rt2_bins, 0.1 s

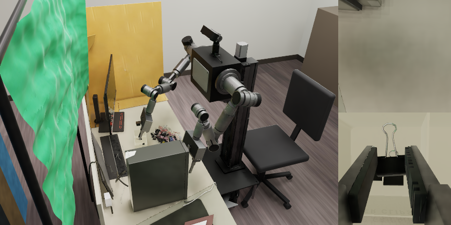R 490 15 70, 35 -1 -94, -20 -98 -6, 19. L 335 401 129, 27 1 -96, 2 -100 -1, 92. Camera 822 1475 1274, -28 -78 -56, -94 34 0

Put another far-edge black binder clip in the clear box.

0 127 127 125 128 128 128 222 128 128 128 128 128 128 0
